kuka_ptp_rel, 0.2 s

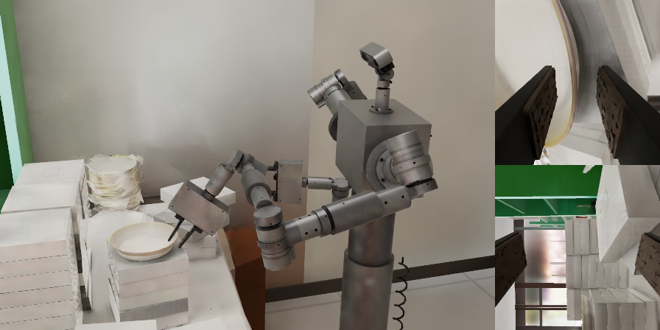R joints 55 -102 -129 -113 66 -52 21, 358 -277 268, 98 -21 0, 1 1 -100, 78. L joints 16 71 -25 -100 -45 82 9, 623 117 254, 55 -9 -83, -82 15 -56, 27. Torso joints 227. Base. Camera 560 1538 990, -9 -94 -34, -100 9 0

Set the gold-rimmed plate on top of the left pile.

L: PTP_REL {A1 -1.39, A2 -1.07, A3 -1.95, A4 -3.60, A5 -2.02, A6 3.54, A7 -0.98}
L: GRIP(25.2)
